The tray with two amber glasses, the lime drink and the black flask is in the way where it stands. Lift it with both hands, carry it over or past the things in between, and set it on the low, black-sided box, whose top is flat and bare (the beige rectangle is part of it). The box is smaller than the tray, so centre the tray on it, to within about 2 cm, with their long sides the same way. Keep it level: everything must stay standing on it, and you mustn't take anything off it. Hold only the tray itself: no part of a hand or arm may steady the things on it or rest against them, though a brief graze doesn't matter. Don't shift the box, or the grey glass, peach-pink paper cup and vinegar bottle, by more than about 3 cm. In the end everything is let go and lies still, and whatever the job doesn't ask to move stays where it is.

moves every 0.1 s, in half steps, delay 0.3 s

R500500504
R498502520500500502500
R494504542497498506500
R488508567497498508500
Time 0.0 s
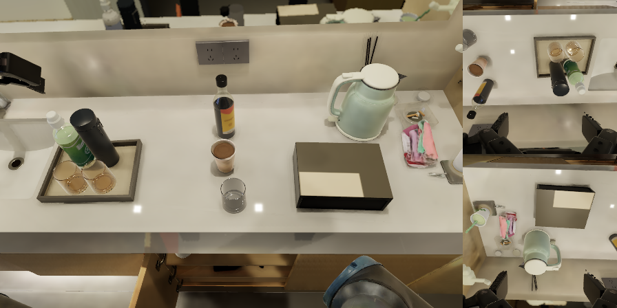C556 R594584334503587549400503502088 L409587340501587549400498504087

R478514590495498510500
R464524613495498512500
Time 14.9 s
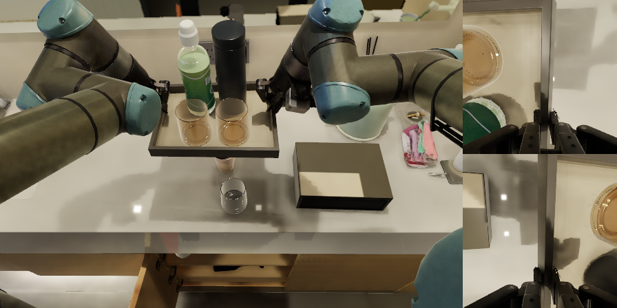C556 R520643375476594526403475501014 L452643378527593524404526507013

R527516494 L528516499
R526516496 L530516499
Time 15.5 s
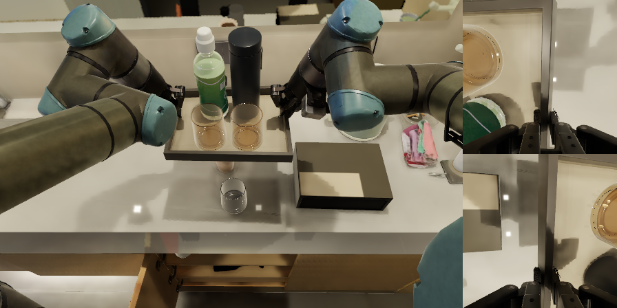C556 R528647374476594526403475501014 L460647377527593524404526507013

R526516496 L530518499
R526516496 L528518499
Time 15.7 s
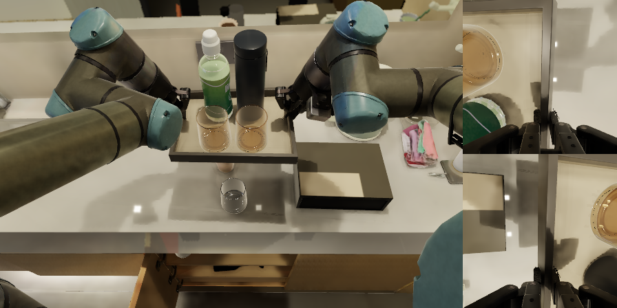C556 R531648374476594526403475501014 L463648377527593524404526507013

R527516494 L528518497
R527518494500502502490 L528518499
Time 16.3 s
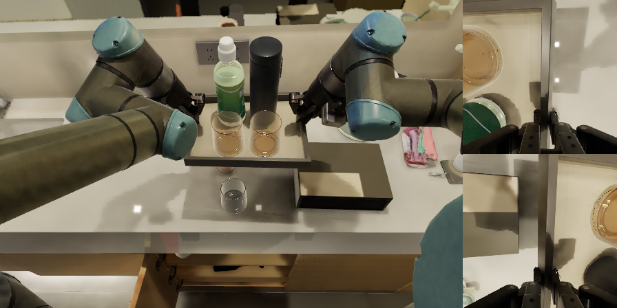C556 R538652373476593526403475502014 L471652376527593524404526508013

R526518496 L530518499
R524516496 L528518499
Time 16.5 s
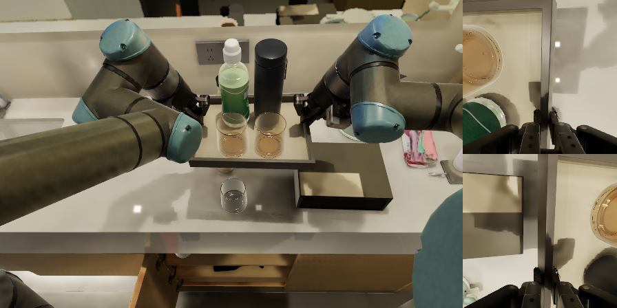C556 R541654373476593526403474502014 L473654376527593524404526508013

R527518494 L528518499500502500490
R527518494 L528518499
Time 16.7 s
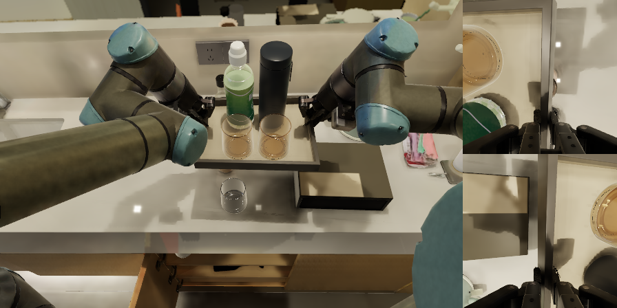C556 R544655373476593527403474502014 L476655376527593524404526508013

R526520496 L528518497
R526518496 L528518499
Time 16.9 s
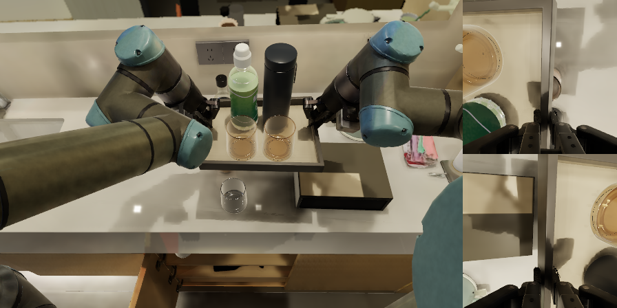C556 R546656373476593527403474502014 L479656376527593524404526508013

R526520496 L528518499
R529518495 L530518499
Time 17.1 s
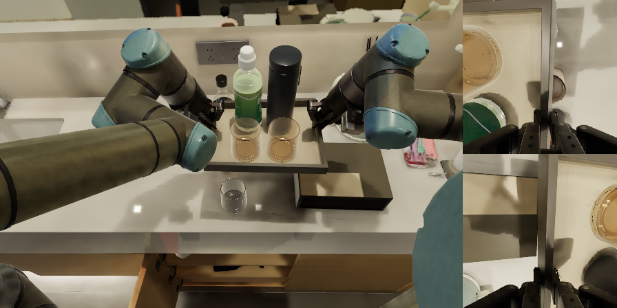C556 R549657372476593527403474502014 L481658376528593523404526508013

R528520497 L530516499
R528518497 L528516501
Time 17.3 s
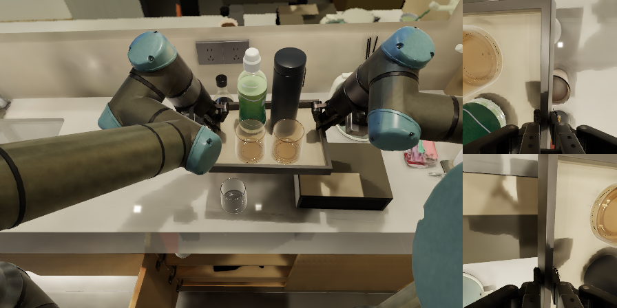C556 R552659372476593527403474502014 L484659375528593523404526508013

R526520496 L528516501
R526518496 L528516501
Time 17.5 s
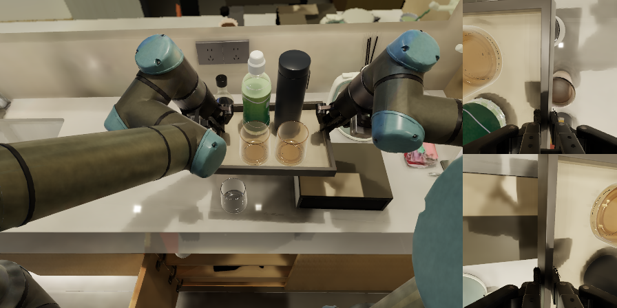C556 R554660372476593527403474502014 L487661375528593523404526508013

R527520494 L530516499
R529518495 L530516501
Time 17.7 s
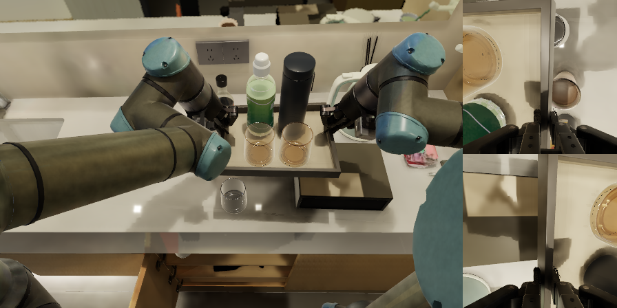C556 R557661372476593527403474502014 L489662375528593523404526509013

R529520495 L530516501
R526520496 L528516501
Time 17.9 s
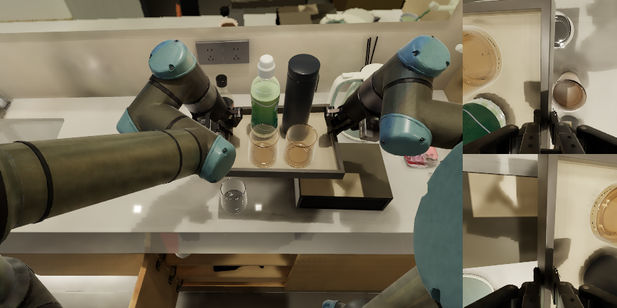C556 R560663371476593527403474502014 L492663375528593523404526508013

R526520496 L528516501
R526518496 L528516501
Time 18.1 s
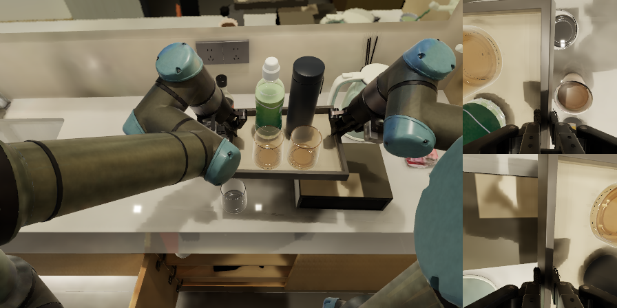C556 R562664371476593527403474502014 L495665374528593523404526509013

R529518495 L530516501
R527520494 L528516499
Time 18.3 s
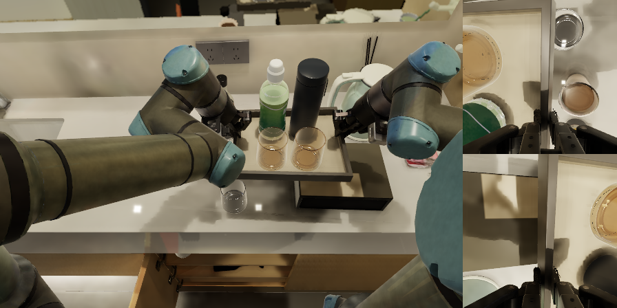C556 R565665371476593527403474502014 L497666374528593523404526508013

R529520495500502500490 L530516501
R526520496 L528516501
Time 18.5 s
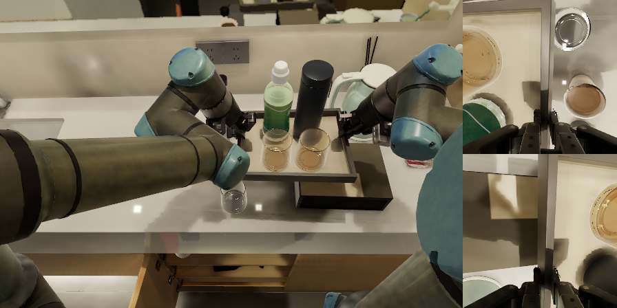C556 R567667371476593527403474502014 L500667374528593523404526509013

R529520495 L530516501
R529520495 L528516499
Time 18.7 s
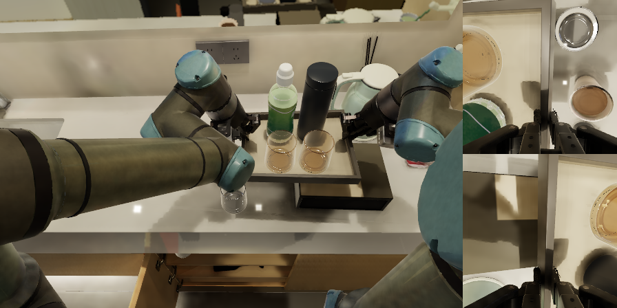C556 R570668370476593527403474502014 L502669374528593523404526509013

R529520495 L530516501
R526518496 L528516501500502502490
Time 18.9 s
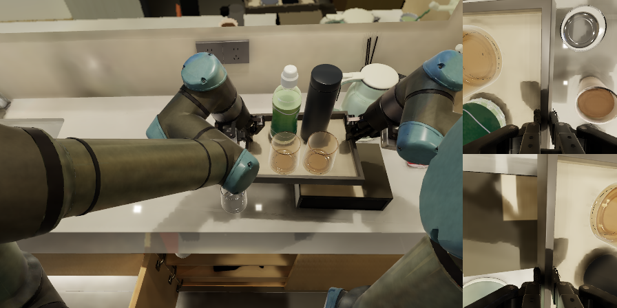C556 R573669370476593527403475503014 L505670374528593523404526508013

R527518494 L528516501
R527518494 L528516499
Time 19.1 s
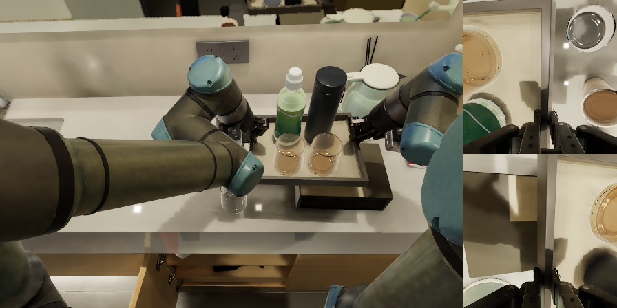C556 R575671370476593527403475503014 L508671373528593523404526509013

R527520494 L528516499
R528520497 L528516501
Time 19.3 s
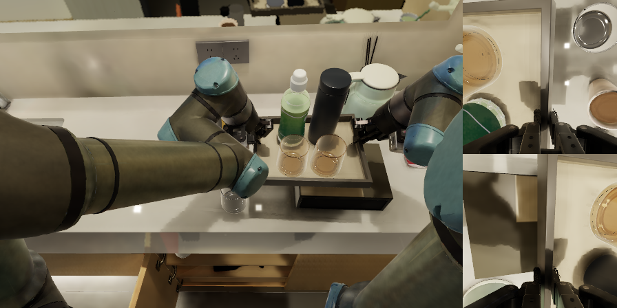C556 R578672370476593527403475503014 L510673373527593523404526509013

R528520497 L528516501
R529520495 L530516501
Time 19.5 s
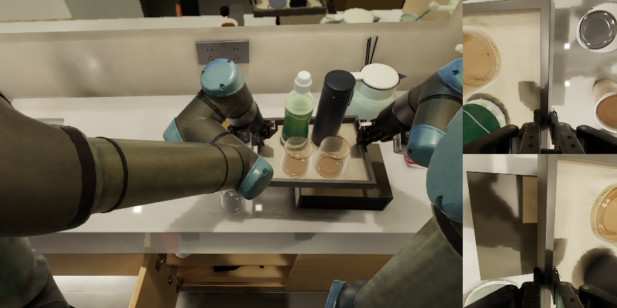C556 R581673369476593527403475503014 L513674373527594522404526509013

R529520495 L530516501
R527518494 L528516501
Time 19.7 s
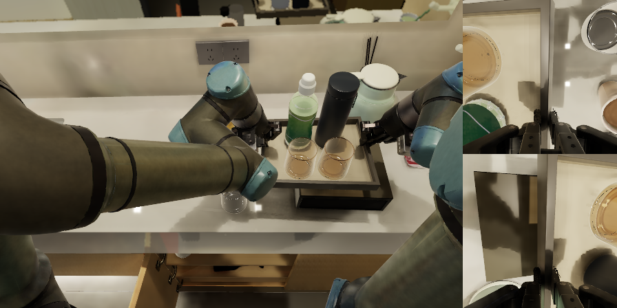C556 R583675369476593527403475503014 L516675373527594522404526509013

R526518496 L528516501
R526518496 L528516501
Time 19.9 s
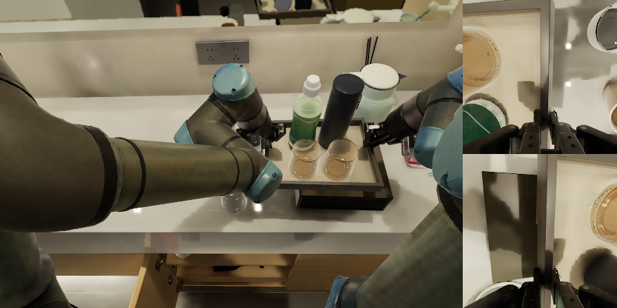C556 R586676369476593527403475503014 L518677372527594522404526509013

R528520497 L528518501
R528518497 L528516501
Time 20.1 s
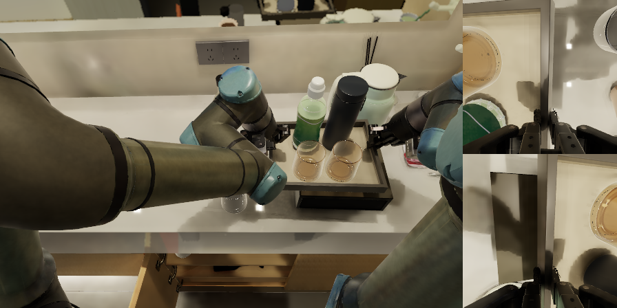C556 R589677369476593527403475503014 L521678372527594522404526509013

R528518497 L528516501
R528518497 L530516501
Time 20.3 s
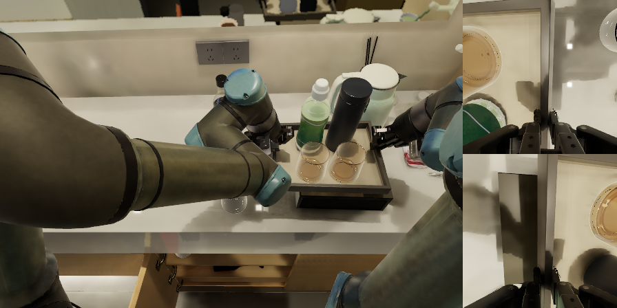C556 R591679369476593527403475503014 L524679372527594522404526509013

R528518497 L528516501
R526518496 L526516500
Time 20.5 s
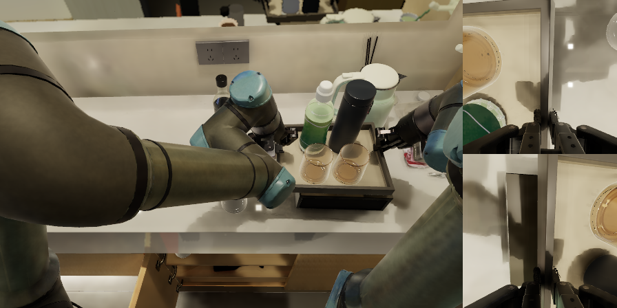C556 R594680368476593527403475503014 L526681372527594522404526509013

R516512497 L518510500
R514512497 L516512501
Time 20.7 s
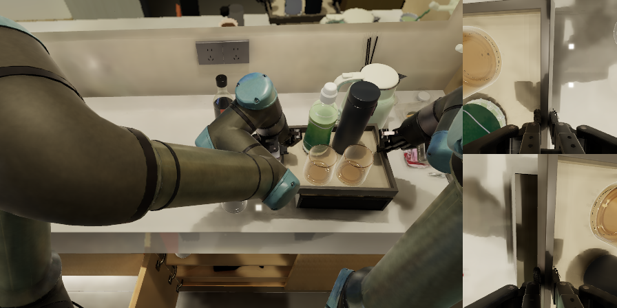C556 R597681368476593527403475503014 L529682372527594522404526509013

R514512497 L516512501
R518516496 L518514500
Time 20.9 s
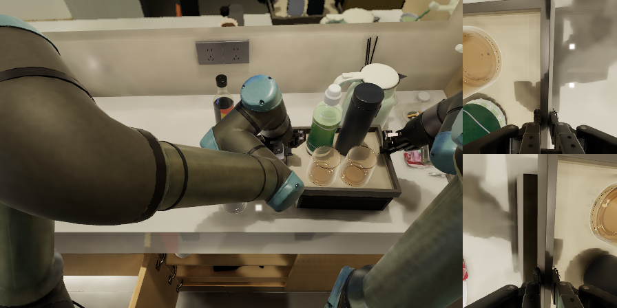C556 R599683368476593527403475503014 L531683371527594522404526509013

R516516497 L516512499
R512514497 L514510501
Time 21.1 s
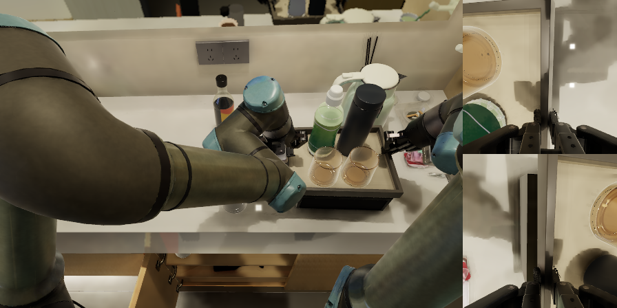C556 R600683368476593527403475503014 L533684371527594522404526509013

R510512499 L512510503
R508512499 L510512503
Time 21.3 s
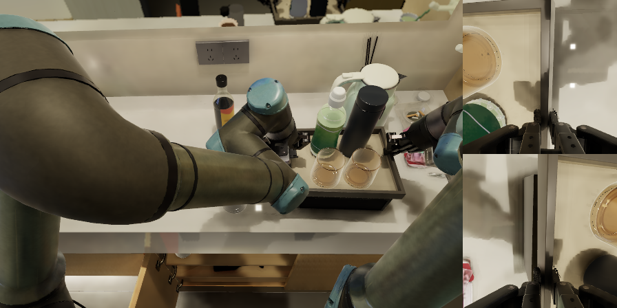C556 R602684368476593527403475503014 L534685371527594522404526509013

R508514499 L508512503
R506514497 L508512501
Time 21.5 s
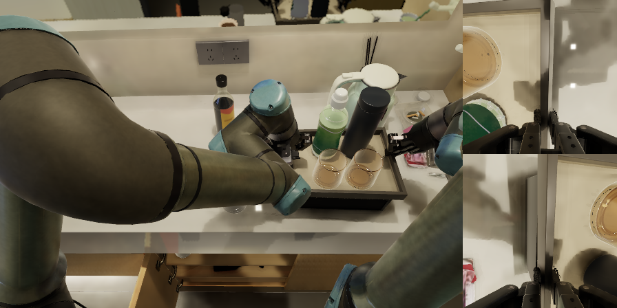C556 R603685368476593527403475503014 L535686371527594522404526509013

R506512497 L506510501
R504510498 L504508502
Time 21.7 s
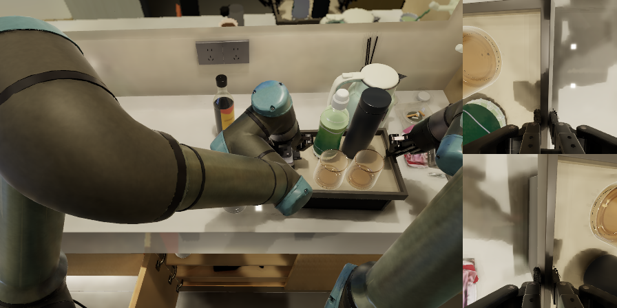C556 R604686368476593527403475503014 L536687371527594522404526509013

R502510498 L502508502
R500510498 L500508502
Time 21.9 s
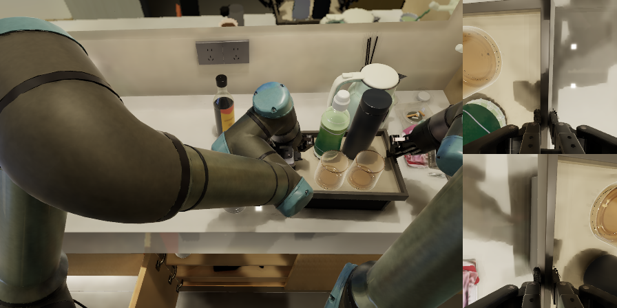C556 R604687368476593527403475503014 L537687371527594522404526509013

R500512498 L500510502
R500512498 L500510502
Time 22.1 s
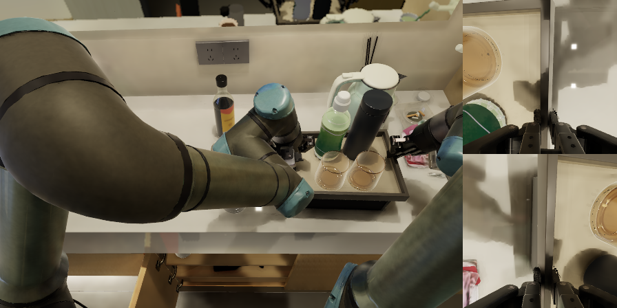C556 R605688367476593527403475503014 L537688371527594522404526509013

R500512496 L500510502
R500510496 L500508502
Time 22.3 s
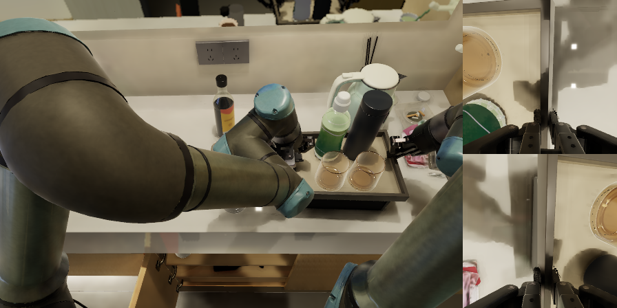C556 R605688368476593527403475503014 L538688371527594522404526509013

R498510496 L500508502
R498510498 L500508502
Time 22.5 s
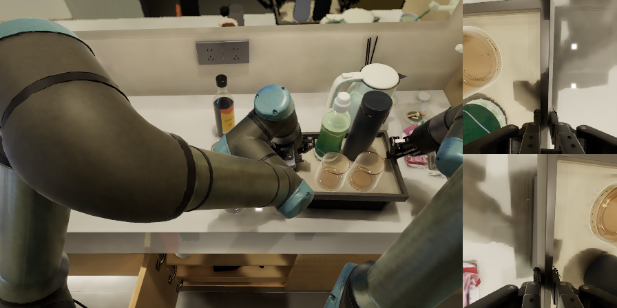C556 R605689368476593527403475503014 L538689371527594522404526509013

R498510498 L500508502
R500510496 L500508502
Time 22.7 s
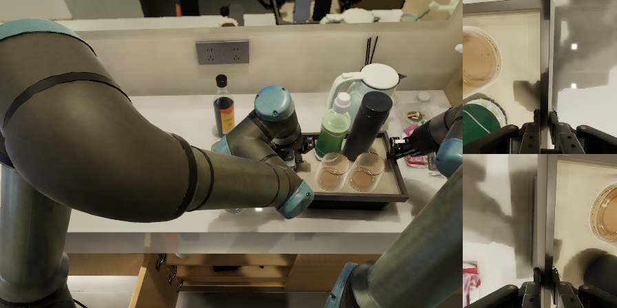C556 R605689368476593527403475503014 L538690371527594522404526509013

R500510496 L500508502
R498510496 L500508502
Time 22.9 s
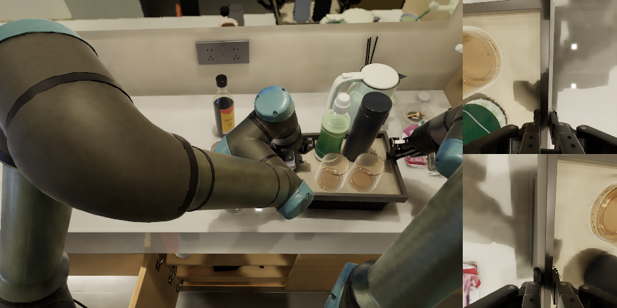C556 R605690368476593527403475503014 L538690371527594522404526509013

R498510498 L498508502
R498510498 L498508502
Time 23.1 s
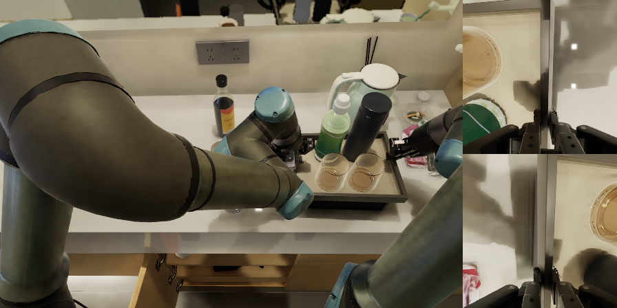C556 R605690368476593527403475503014 L538691371527594522404526509013

R498510498 L498508502
R498508496 L498508502
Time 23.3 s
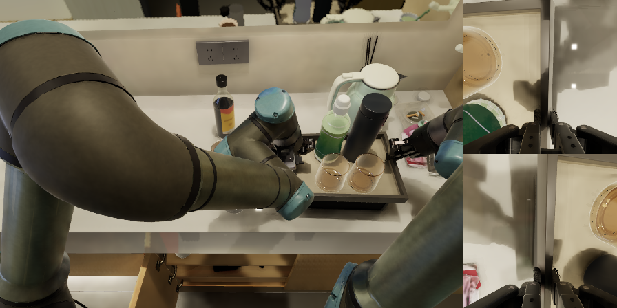C556 R605691368476593527403475503014 L538691371527594522404526509013

R496506496 L498508502
R496506496 L496508500
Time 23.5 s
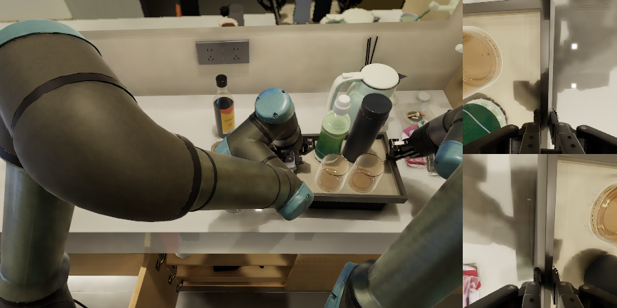C556 R606691368476593527403475503014 L538691371527593523404526509013

R496506496 L496508500
R496506496 L496508500
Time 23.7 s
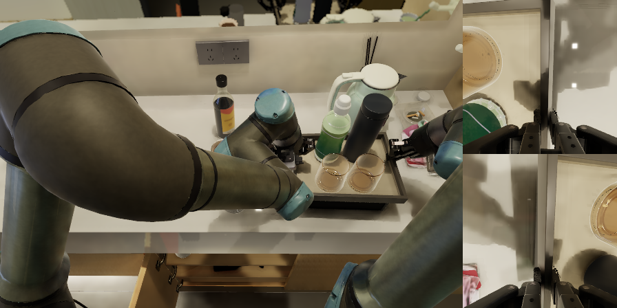C556 R606691368477593527403475503014 L538691371528593523404526510013

R496506496 L496508500
R496506496 L496508500
R496506496 L496508500
R498502498498500502527 L498502500500500500527
R500498498498500502527 L500498500500500500527
R502490496498500502527 L496490498500500500527
R503486494500500500516 L492486495500500502516
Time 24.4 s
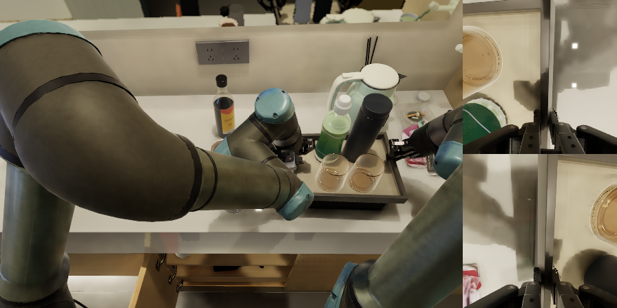C556 R606691368477593527403475503014 L538691371528593523404526510013

R509470489 L487468491
R514456483 L481456488
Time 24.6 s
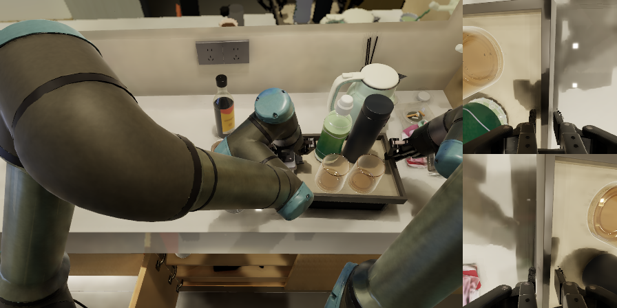C556 R606691368476593527403474503031 L538691371528593523404526510029

R530432475498500502520 L461432484500498500520
R545416472498500502520 L447418481500498500520
